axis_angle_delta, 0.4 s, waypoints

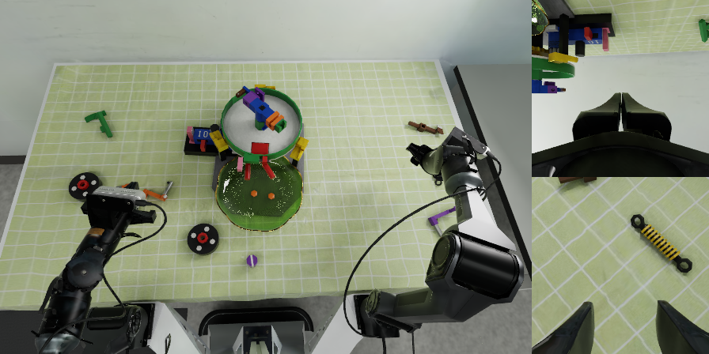R 357 -468 126, 39 -29 -87, -65 -76 -4, 41. L 266 260 218, 89 -15 -42, 17 99 0, 0. Camera -3 1 868, 41 -4 -91, -4 -100 3

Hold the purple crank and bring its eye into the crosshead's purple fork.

right position: -10.2 -8.5 -4.4; rotation: -0.01 -0.04 -1.00 28.2; gripper: 4.1
left position: 0.0 0.0 0.0
